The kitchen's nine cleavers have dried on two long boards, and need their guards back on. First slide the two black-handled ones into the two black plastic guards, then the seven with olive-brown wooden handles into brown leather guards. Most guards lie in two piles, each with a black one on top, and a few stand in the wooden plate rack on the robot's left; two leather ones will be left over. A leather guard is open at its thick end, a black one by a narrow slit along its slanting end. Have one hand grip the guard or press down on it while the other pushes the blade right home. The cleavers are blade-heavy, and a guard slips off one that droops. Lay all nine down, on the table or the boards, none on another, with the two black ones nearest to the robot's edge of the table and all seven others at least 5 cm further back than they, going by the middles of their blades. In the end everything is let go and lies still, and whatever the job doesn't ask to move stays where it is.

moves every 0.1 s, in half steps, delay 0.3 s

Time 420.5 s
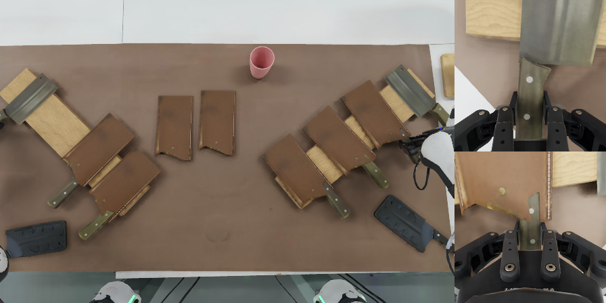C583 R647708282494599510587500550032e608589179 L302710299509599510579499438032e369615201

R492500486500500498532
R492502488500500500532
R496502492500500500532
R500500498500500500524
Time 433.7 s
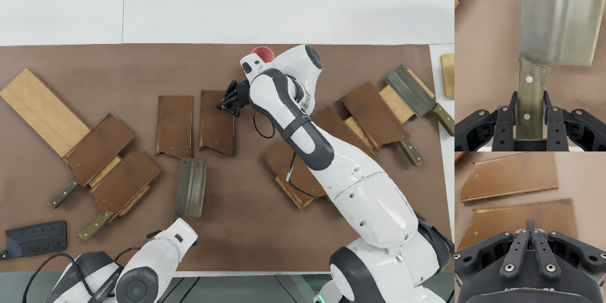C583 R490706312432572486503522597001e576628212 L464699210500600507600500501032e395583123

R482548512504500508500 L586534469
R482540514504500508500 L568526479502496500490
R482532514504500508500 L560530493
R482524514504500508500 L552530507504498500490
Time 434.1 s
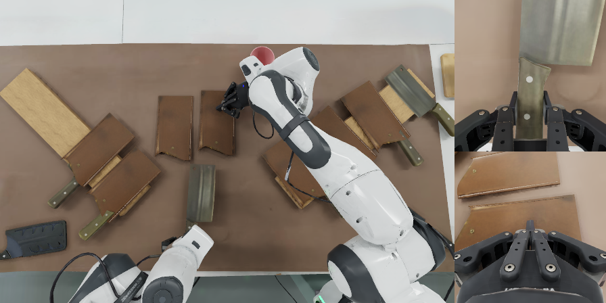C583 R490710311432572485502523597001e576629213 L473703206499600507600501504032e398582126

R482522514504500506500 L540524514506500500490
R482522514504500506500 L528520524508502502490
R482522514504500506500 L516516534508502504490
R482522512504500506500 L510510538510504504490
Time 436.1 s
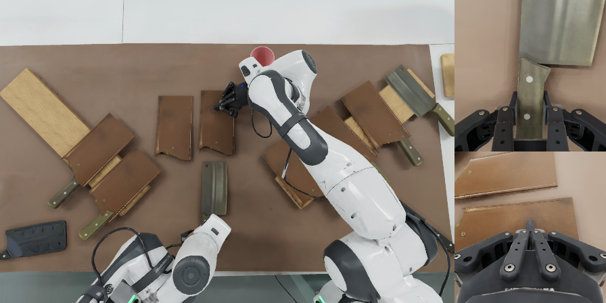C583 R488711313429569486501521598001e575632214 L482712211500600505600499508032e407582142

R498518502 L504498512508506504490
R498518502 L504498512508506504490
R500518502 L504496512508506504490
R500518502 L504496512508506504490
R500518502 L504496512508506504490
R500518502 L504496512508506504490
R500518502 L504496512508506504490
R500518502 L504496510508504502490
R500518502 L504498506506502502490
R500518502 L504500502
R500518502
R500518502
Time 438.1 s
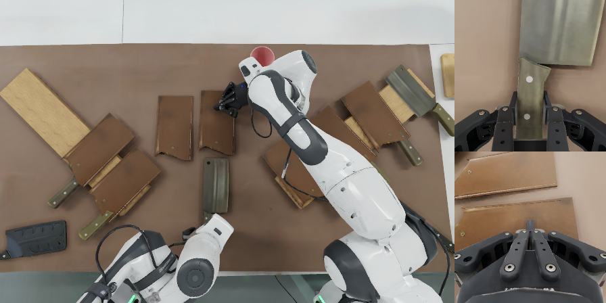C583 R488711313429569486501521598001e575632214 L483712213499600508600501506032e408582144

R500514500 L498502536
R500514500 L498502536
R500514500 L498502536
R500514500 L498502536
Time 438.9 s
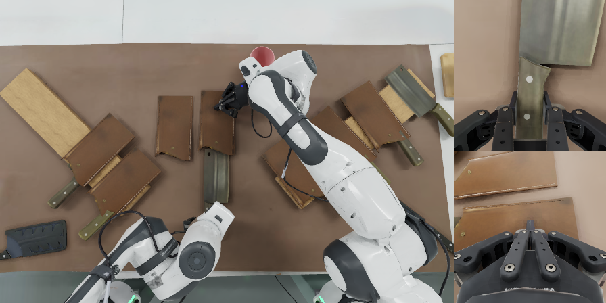C583 R488711313429569486501521598001e575632214 L483712222499600509600500507032e410583150

R500514500 L496502526
R500514500 L496500524
R500514500 L496500524
R500514500 L494500524
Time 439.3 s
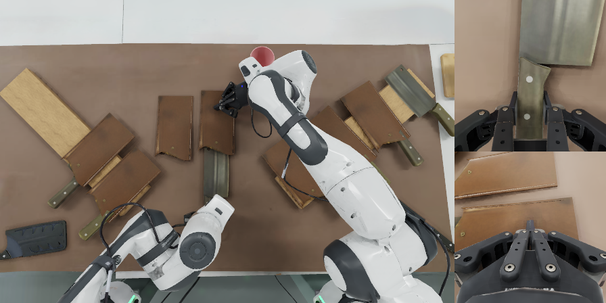C583 R488711313429569486501521598001e575632214 L483713226499600508600500508032e410583153

R500514500 L494500520
R500514500 L494500514
R500514500 L494500510
R500514500 L492500508
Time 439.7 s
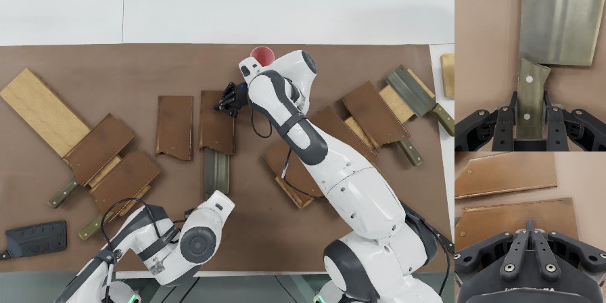C583 R488711313429569486501521598001e575632214 L484713228499600509600500508032e411584155

R500514500 L492500506
R500514500 L492500506
R500514500 L492500506
R500514500 L492500506
R500514500 L492500506
R500514500 L494500504
R500514500 L496500500
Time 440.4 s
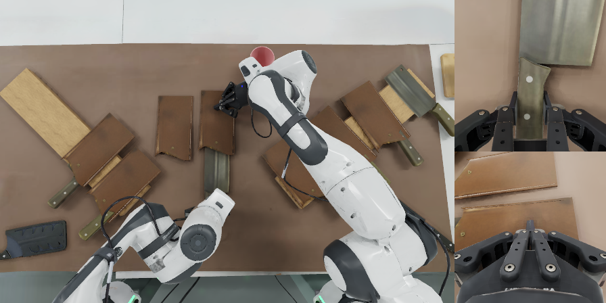C583 R488711313429569486501521598001e575632214 L483713229499600509600500508032e411584155

R500514500
R500514500
R500514500
R500514500 L498502516
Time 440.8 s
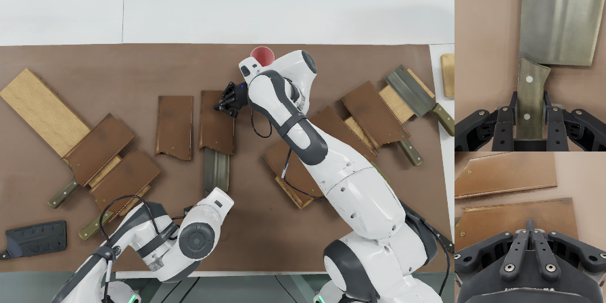C583 R488711313429569486501521598001e575632214 L483713231499600509600500506032e411584157

R500514500 L498502532
R500514500 L501504558
R500514500 L501504576
R500514500 L503506586
R500514500 L507506590
R500514500 L509506588
R500514500 L509504586
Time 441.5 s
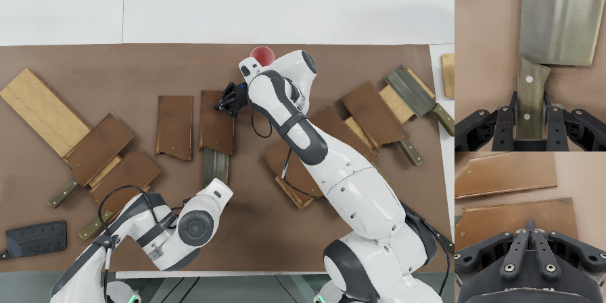C583 R488711313429569486501521598001e575632214 L482713239499600509600500506032e412585161

R500514500 L509504584
R500514500 L509504580
R500514500 L509502556
R500514500 L509502548
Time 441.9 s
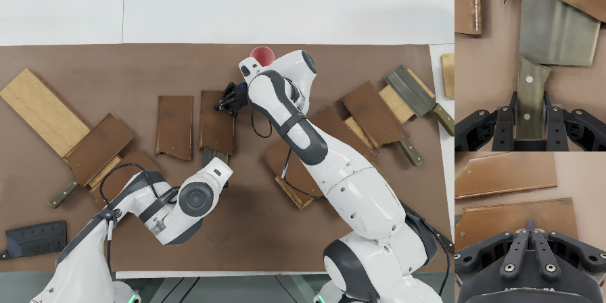C583 R488711313429569486501521598001e575632214 L482714254499600509600500506032e414589171

R500514500 L507500542
R500514500 L504500530
R500514500 L504500528
R500514500 L504500528
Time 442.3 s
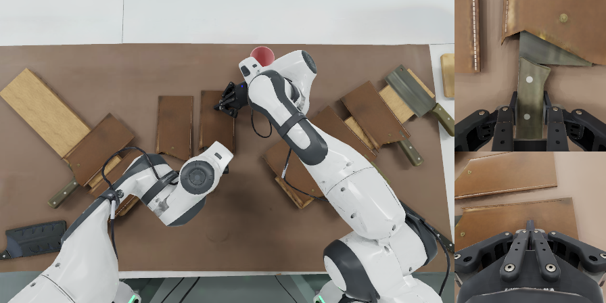C583 R488711313429569486501521598001e575632214 L483714262499600509600500506032e415592176

R502514500 L504500522
R502516500 L504500524
R502516498 L502502526
R502516496 L502502530
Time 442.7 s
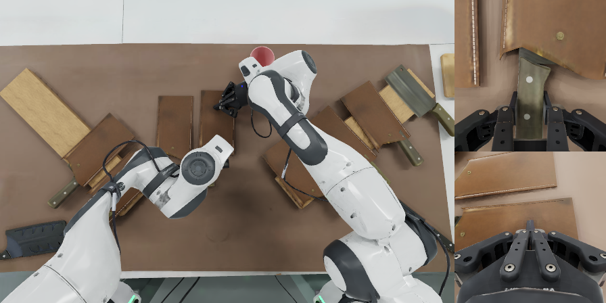C583 R487711313429569486501521598001e575633214 L483714265499600508600500507032e416593178

R502516496 L502502532
R502516494 L502502534
R504516492 L502502534
R504516492 L502502530
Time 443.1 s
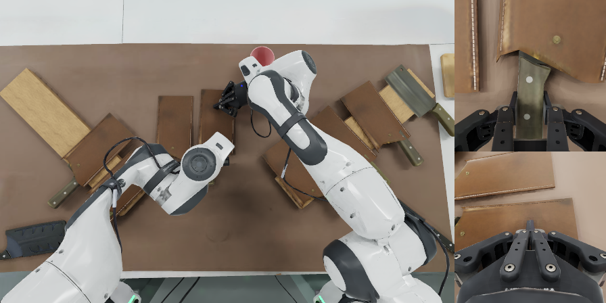C583 R487711314429569487502520598001e575633214 L483714267499600508600501506032e416594180

R504516490 L502502524
R504516490 L502502520
R504514490 L500500516
R504514490 L500500512
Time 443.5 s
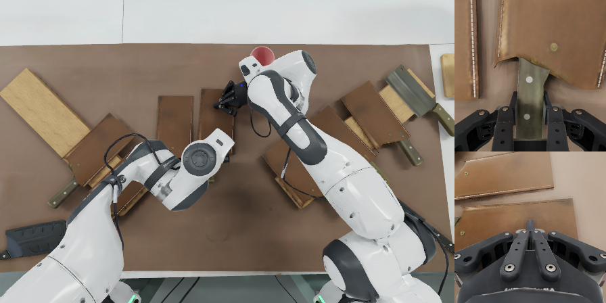C583 R487711314429569487502520598001e575633214 L483714269499600508600501506032e417595181

R504514490 L502500510
R504514490 L502500508
R504514490 L502500506
R504514490 L502500504
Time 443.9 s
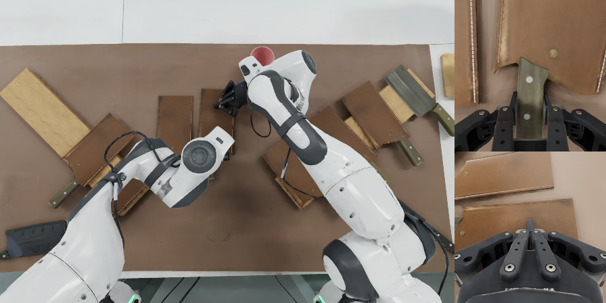C583 R487711314429569487502520598001e575633214 L483715270499600508600500506032e417596182

R504514490
R504514490
R504514490
R504514490
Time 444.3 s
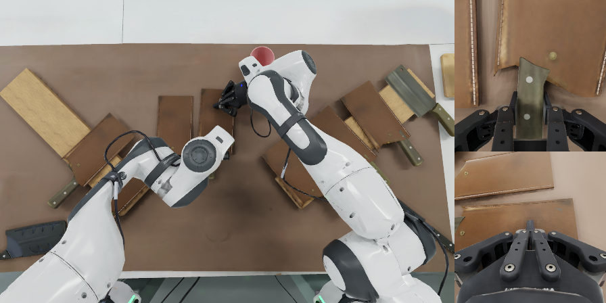C583 R487711314429569487502520598001e575633214 L483715271499600508600501506032e417596182

R504514490 L500500502500500500531
R504514490 L500500500500500500531
R504514490 L500500500500500500531
R504514490 L500502498500500500524
R504500492 L498506492498500500512
R502486494 L498510488
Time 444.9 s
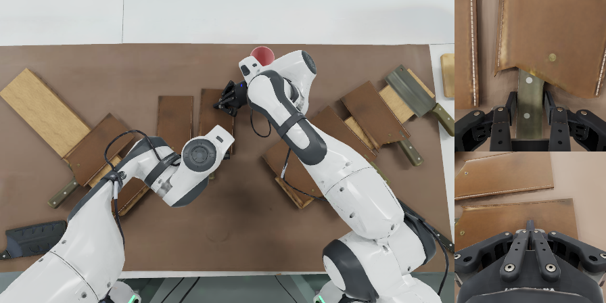C583 R487711314429569487502520598001e575633214 L483714272499600509600500506057e417596182

R502472496500500498500 L498480486
R502460498 L500450482
R502460498 L498446480
R510450500 L488428476
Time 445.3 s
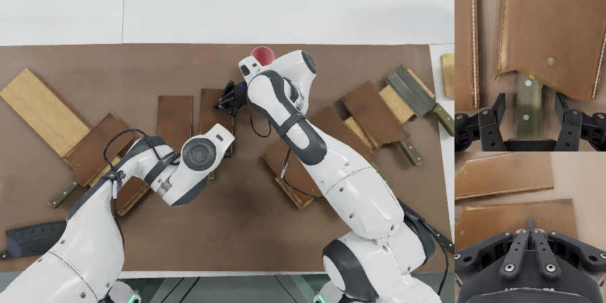C583 R487711314429569488502520598001e575633214 L483712273499600509600500506063e417595181

R516444500 L480418472
R522440498496502500500 L472414468
R538420496 L454428473494500496500
R554404495494502498500 L438444477494500496500
